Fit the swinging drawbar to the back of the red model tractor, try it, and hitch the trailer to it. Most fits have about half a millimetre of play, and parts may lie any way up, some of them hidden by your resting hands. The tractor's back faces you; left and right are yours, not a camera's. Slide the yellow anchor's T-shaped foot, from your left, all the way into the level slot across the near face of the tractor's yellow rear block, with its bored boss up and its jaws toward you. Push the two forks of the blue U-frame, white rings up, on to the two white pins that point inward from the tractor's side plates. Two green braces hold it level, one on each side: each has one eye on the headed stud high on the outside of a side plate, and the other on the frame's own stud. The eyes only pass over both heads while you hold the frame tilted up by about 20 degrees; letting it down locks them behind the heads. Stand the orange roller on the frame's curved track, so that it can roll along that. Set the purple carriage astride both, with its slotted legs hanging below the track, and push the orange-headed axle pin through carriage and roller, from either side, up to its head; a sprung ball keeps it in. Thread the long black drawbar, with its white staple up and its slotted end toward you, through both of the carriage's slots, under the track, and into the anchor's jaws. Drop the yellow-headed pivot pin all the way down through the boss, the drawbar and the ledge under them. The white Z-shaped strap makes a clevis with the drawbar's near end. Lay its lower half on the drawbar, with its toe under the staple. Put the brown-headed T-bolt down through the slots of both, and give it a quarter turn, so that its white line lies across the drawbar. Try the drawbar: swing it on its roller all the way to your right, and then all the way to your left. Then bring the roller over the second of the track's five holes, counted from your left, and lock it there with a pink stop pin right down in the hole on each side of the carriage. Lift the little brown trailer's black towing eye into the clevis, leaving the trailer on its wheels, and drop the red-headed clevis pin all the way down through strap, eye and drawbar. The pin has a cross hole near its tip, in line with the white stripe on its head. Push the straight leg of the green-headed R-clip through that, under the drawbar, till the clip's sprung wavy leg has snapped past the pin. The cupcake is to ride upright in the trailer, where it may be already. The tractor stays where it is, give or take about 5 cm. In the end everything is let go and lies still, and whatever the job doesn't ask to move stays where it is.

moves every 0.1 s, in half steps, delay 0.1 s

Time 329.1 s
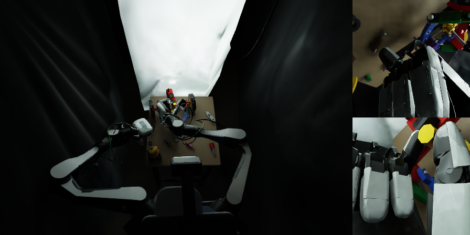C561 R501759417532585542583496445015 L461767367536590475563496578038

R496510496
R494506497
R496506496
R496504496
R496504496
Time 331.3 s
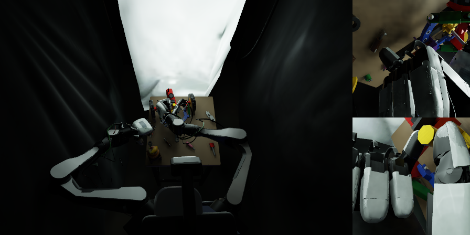C561 R501760416529588538583496445015 L461767367536590475563496578038

R501494504496500504490
R501496504
R500500503497502503490
hold
hold
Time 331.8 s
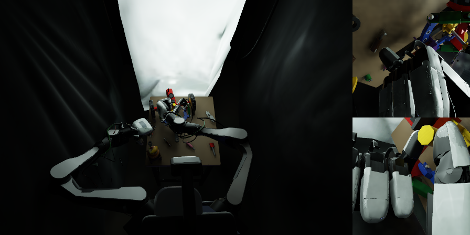C561 R501760416527590535583497445015 L461767367536590475563496578038

hold
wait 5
R497510500
R496520499499498499490
R493524499
R492524497
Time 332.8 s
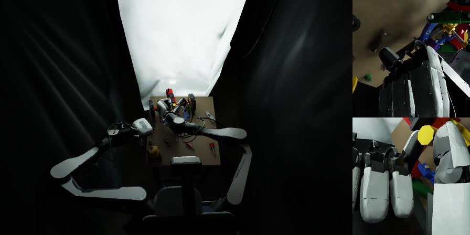C561 R501762416527590535583496444015 L461767367536590475563496578038

R490526496496496499490
R492526494
R493528493
R494530494
R496534493
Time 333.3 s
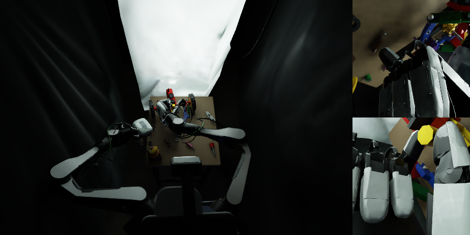C561 R500764417528589535583496445015 L461767367536590475563496578038

R496528493
R496526493
R494522491
R494522491
R494520491
R496520493
R494520491
R496520493
R494520491
R494520491
R496520493
R494520491
R496520493
R499512496
R501504501496500501490
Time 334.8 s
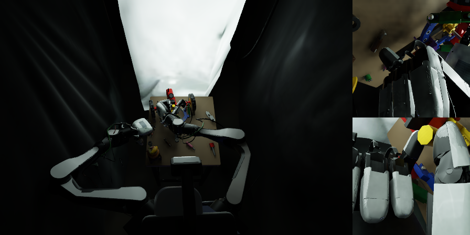C561 R500765417528589535584495445015 L461767367536590475563496578038

R503506497
R504510493
R506510492
R506510492
R502510490
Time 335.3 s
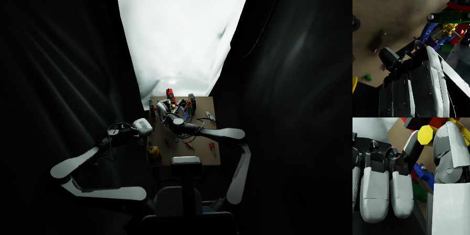C561 R500765416527590535584496445015 L461767367536590475563496578038

R494510489
R494508494
R493506499
R494506500
R496504501
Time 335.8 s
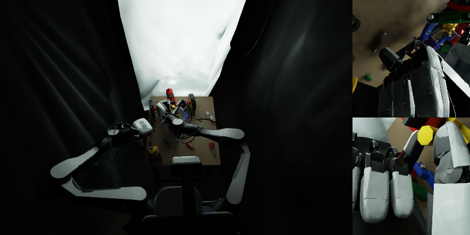C561 R500765416528590534583495444015 L461767367536590475563496578038

R501504499
R507506496
R507506496
R506504497
R504504499
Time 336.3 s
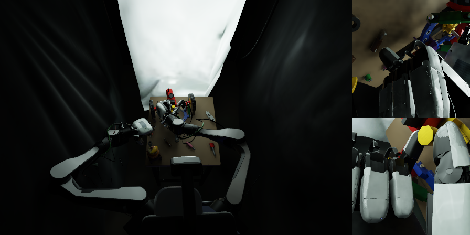C561 R500766416527590534583496445015 L461767367536590475563496578038

R504502499
R506502500
R504502499
R506502500
R506502500
R506502500
R504502501
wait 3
R504508501
R506512506501500501490
R506514506
R506508506
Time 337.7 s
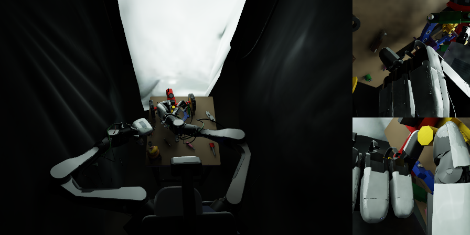C561 R500768416526591534584496446015 L461767367536590475563496578038

R504500504
R504496504
R504496504
R503496506
R503496506
R501496504
R503496503
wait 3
R497510500497500503490
R497518500496500504490
R499520499494500503490
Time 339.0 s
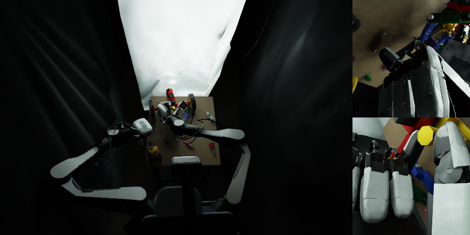C561 R500769416524591532584497445015 L461767367536590475563496578038

R499518499
R496514499
R497516497497498500490
R497518497
R497518500
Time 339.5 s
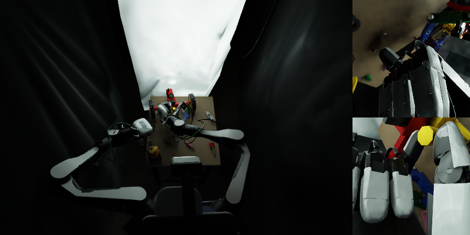C561 R500773416524592531584496446015 L461767367536590475563496578038

R497512500
R497510497
R497510497
R499508499
R499508499
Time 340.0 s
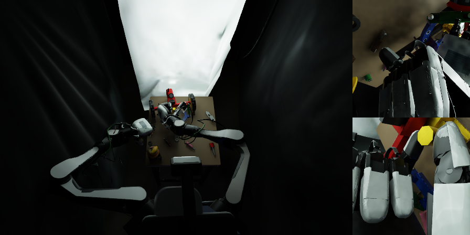C561 R500773416524592531584496446015 L461767367536590475563496578038

R497510497
R499508499
R499510499
R499508499
R499510499
R499508499
R497508497
R499510499
R500498500
R503486500499502501490
R504478501
R504474501
R501482501
R501490501
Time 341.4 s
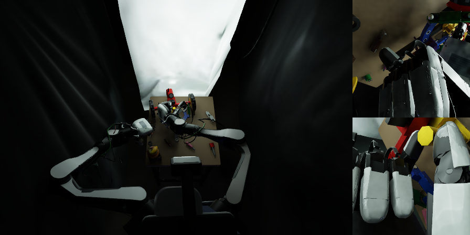C561 R500770416524592530584496446015 L461767367536590475563496578038

hold
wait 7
R499508499
R496514499500500497490
R496518499499498496490
R494520497
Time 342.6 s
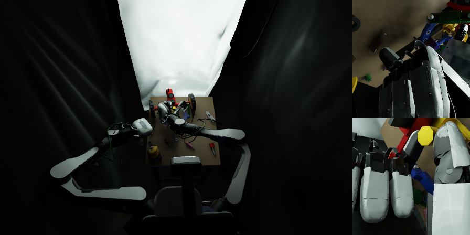C561 R500770416525592530584495446015 L461767367536590475563496578038

R497520497
R499520499
R499516499
R499510499
R499508499
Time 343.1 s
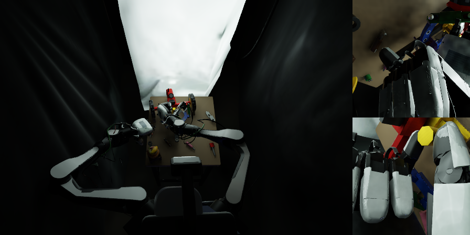C561 R500773416525592530584495446015 L461767367536590475563496578038

R499508499
R499508499
R499508499
R499508499
R499508499
R499508499
R499506499
R499506499
R499508499
R499508499
R499508499
R499502499
R497496500500500500490
R497496500501500501520
R497498500501500501520
R497498500501500499517
R496498499500500500510
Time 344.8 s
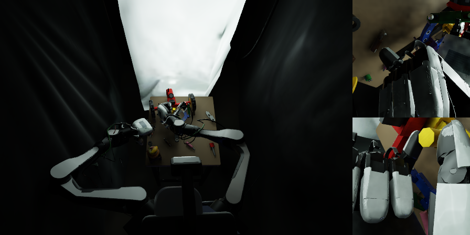C561 R501773416525592530583495445023 L461767367536590475563496578038

R496498499500500500507
R496498499500498500506
R496500499500498500505
R496500499
R496500499
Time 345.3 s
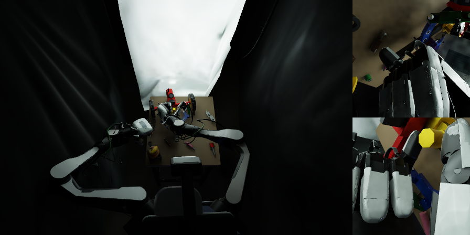C561 R501772416526592531583495445026 L461767367536590475563496578038

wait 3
R501472499
R506444500500502500500
R531440495497502506500
R557452489494500508500
R589478488491502508500 L525496512507506501500
R603498485489504508500 L551494523514512503500
